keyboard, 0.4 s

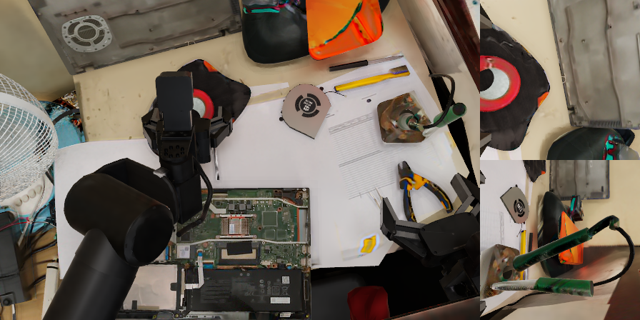R 261 717 149, -29 28 91, 95 -1 31, 107. L -84 769 278, -2 70 72, 100 0 2, 98. Camera 825, 0 97 25, 100 0 0

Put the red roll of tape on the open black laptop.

L> f11 w14
